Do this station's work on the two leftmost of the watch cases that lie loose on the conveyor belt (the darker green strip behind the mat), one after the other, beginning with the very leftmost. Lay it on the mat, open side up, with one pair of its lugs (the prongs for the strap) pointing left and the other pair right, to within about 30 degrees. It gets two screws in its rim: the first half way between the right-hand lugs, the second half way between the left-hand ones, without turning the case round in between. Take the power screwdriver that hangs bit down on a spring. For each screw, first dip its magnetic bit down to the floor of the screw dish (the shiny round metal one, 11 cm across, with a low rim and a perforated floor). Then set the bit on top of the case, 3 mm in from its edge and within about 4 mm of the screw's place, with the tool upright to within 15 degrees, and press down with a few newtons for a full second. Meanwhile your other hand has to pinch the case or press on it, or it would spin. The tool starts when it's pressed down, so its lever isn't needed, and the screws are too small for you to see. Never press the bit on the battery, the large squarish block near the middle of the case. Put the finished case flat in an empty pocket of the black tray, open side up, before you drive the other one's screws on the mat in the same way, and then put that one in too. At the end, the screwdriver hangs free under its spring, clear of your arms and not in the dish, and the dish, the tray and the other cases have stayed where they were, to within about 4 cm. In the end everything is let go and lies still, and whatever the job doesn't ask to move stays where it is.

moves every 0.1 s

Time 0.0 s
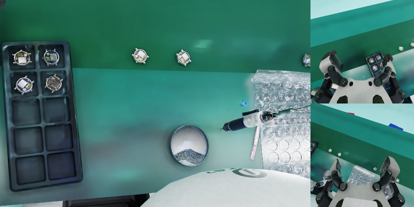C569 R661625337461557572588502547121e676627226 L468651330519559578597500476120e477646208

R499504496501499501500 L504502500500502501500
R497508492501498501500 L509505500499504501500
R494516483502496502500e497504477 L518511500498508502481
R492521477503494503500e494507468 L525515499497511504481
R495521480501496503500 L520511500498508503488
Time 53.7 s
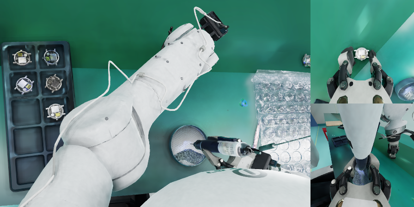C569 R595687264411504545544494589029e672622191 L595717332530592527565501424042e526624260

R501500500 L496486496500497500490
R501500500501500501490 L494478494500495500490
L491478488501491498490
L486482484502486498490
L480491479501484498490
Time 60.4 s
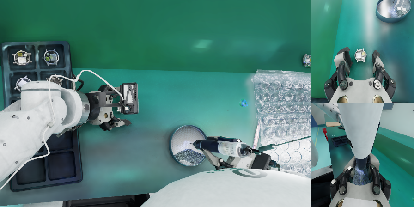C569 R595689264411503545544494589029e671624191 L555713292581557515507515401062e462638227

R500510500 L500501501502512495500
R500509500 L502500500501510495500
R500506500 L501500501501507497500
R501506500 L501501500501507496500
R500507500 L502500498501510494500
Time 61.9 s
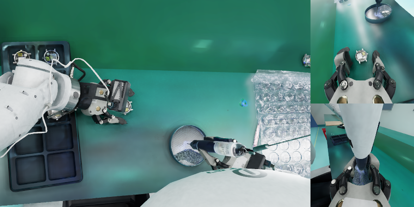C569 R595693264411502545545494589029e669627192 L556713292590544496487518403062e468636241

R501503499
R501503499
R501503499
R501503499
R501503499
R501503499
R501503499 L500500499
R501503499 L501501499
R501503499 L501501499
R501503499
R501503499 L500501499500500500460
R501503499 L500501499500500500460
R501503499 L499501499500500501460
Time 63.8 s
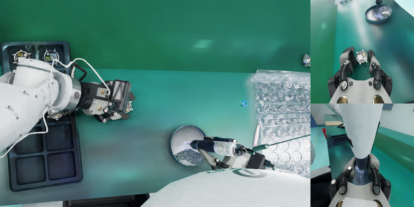C569 R595693264411502545545494589029e669627193 L557712292590543496487519403036e468636241

R501503499 L499503498503500500490
R501502499 L499501498
R501502499 L499499498502500501490
R501497499 L504492499
R501491499 L508486500500498500490
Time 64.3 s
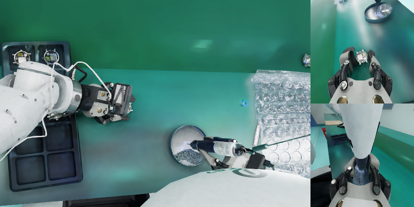C569 R595693264411503545544494589029e669627192 L557712291589545498487522403036e467636239

R497485505499500501490 L521486503500495498490
R492481512 L531489504501493498490
R485485521 L534493503501493498490
R480492527 L531495503500493498490
R482493525 L522497504500494498490
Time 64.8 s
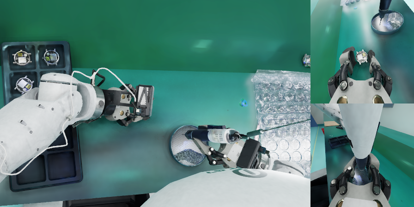C569 R589689271411504544544495590029e668629194 L569710293589545508498522402036e470640235

R482494525 L515499503501497498490
R479496528500500502490 L510502503501498499490
R479496529 L508503503
R486496520 L506501502500499499490
R489498516 L503500502
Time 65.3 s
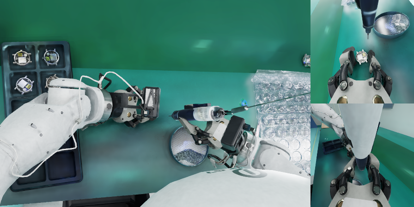C569 R580688283410503544544496590029e662636199 L573712293589545511501522402036e474641234

R489500515 L502499503
R490500514 L502500502
R492500511 L502500502
R493500509 L501501502
R494499508500500502490 L501501502
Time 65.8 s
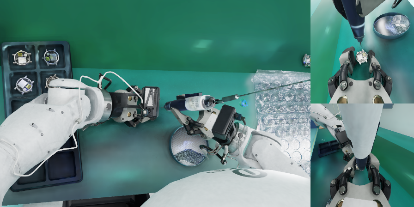C569 R576689288411503545544496589029e659640202 L573712293589543511501522402036e474641234

R496498505 L501501502
R497499505 L500502501
R496499506 L500502501
R496499506 L500502501
R496499505 L500503501
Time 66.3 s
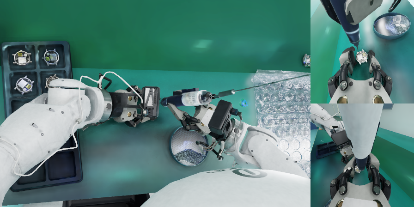C569 R574690291411502545545497589029e657642205 L574712293590543511502522402036e475641235

R498499503 L500503501
L500502501
L500502501
L500503501
L500503501
L500502501
L500502501
L500503501
L500503501
L500502501
L500502501
L500503501
L500503501
R499500499 L499502501
R499501499499500499490 L499503501
R498501499499500497490 L499503501
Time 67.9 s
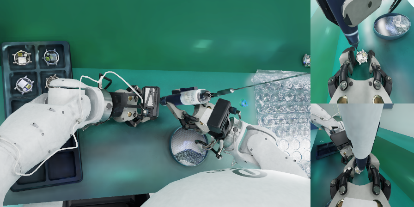C569 R573690291410503544544497590029e656642205 L574712293590543511502522402036e475642235

R497502498499500496490 L499502501
R497502497498500497490 L499502501
R497503496498500497490 L499503501
R497503496499500497490 L500502501
R498503497 L499502501
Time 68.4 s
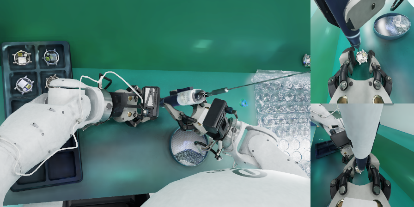C569 R572690290411507545545496589029e656642203 L574712293590543511502522402036e475642235

R499505498 L499503501
R500507499 L499503501
R500508498 L499502501
R501507498 L499502501
R500505498 L499503501
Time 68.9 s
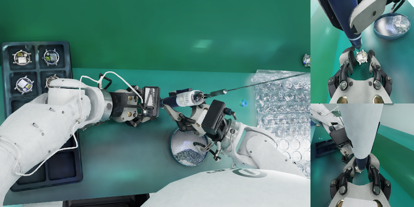C569 R572692290411507545545496589029e656642204 L574712293590543511502522402036e475642235

R500505498 L500502501
R500505498 L499502501
R500505498 L499502501
R500505498 L499502501
R500505498 L500502501
R500504498 L500502501
R500504498 L499502501
R500504498 L499502501
R500504498 L499502501
R500504498 L499502501
R500504498 L500502501
R500504498 L500502501
R500504498 L499502501
R500504498 L499502501
R500504498 L499502501
R500504498 L499502501
R500504498 L499502501
R500504498 L499502501
R500504498 L500502501
R500504498 L500502501
R500504498 L499502501
R500504498 L499502501
R500501498 L499502501
R500499498 L499502501
R501493498 L499502501
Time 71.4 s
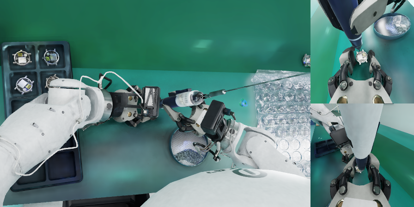C569 R572692290411508545545496589029e656642203 L574712293590543511502522402036e475642235

R502487498 L499502501
R509486493 L499502501
R515488487 L499502501
R521494479 L500502501
R524496476499500501490 L500502501
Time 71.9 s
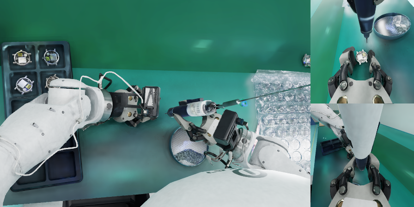C569 R578688283411509544544497590029e662636198 L574712293590543511502522402036e475642235

R524498477 L499502501
R524498477 L499502501
R525498476500500502490 L499502501
R525499474 L499502501
R525503475 L499502501
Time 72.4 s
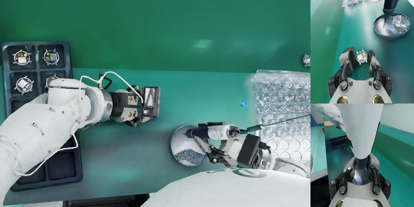C569 R589688271411507544544498590029e669627193 L574712293590543511502522402036e475642235

R524507476 L499502501
R516511485 L500502501
R508513493 L500502501
R502510498 L499502501
R500507500 L499502501
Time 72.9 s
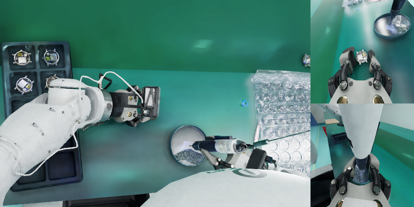C569 R596693264411508544544498590029e670625192 L574712293590543511502522402036e475642235

R500503501 L499502501
R501503501 L499502501
R501502500 L499502501
R501500500 L499502501
R500492501 L500502501
